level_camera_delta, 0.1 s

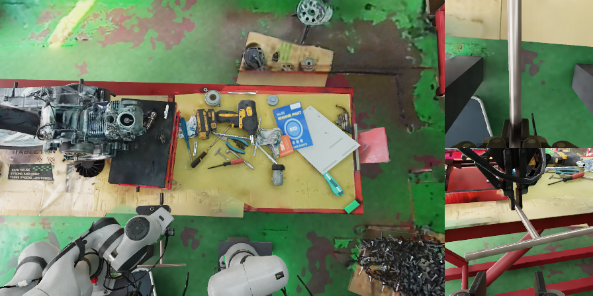R -296 1226 -315, 23 41 88, 97 0 -25, 47. L -249 1244 -123, 0 99 -13, 100 0 5, 11. Camera 1332, 0 98 18, 100 0 0

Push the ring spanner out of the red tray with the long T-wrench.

R500500500500500500501 L502498499499500500490
